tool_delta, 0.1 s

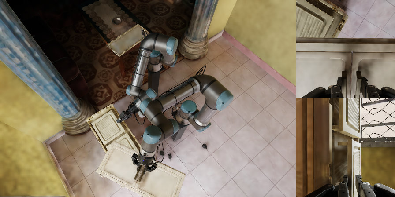R -203 1265 469, -76 37 -53, -30 -93 -22, 19. L -33 1086 126, -17 91 -39, 91 0 -41, 37. Camera 2162, 0 89 46, 100 0 0

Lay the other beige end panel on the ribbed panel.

R499498501519500500508 L500500500500500500463
